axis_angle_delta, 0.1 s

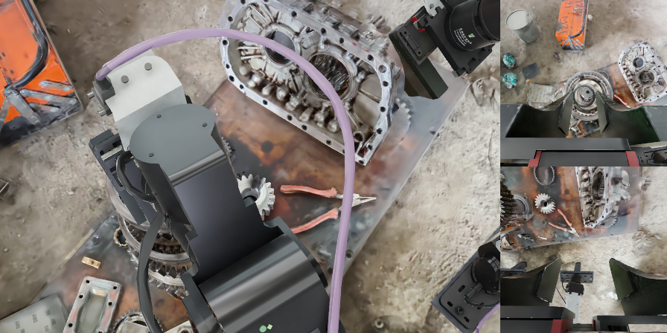R 281 -248 418, 48 2 -88, 3 -100 0, 87. L 384 141 548, 88 -13 -46, -15 -99 -2, 40. Camera 152 217 1049, 28 -26 -92, -69 -73 0

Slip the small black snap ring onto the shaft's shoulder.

right position: 0.0 0.0 0.0
left position: 0.9 -0.6 0.2; rotation: -0.55 -0.34 -0.76 2.6; gripper: 3.4
